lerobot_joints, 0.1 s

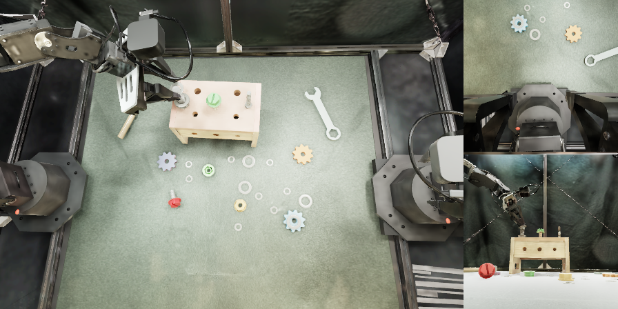R joints 2 -51 35 -2 96 4, 2 -336 258, 1 20 -98, 100 0 1, 58. L joints 34 -11 27 -23 41 42, 199 99 198, 11 -62 -78, 99 15 2, 31. Camera -58 -45 645, 25 5 -97, 2 -100 -5
{"right_j1.pos": 2.3, "right_j2.pos": -51.3, "right_j3.pos": 34.6, "right_j4.pos": -2.0, "right_j5.pos": 95.8, "right_j6.pos": 4.3, "right_grip.pos": 99, "left_j1.pos": 34.4, "left_j2.pos": -10.6, "left_j3.pos": 26.6, "left_j4.pos": -23.1, "left_j5.pos": 40.6, "left_j6.pos": 42.0, "left_grip.pos": 53}

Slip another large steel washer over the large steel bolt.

{"right_j1.pos": 2.3, "right_j2.pos": -51.3, "right_j3.pos": 34.6, "right_j4.pos": -2.0, "right_j5.pos": 95.8, "right_j6.pos": 4.3, "right_grip.pos": 99, "left_j1.pos": 33.7, "left_j2.pos": -8.8, "left_j3.pos": 25.9, "left_j4.pos": -21.7, "left_j5.pos": 41.7, "left_j6.pos": 40.7, "left_grip.pos": 35}
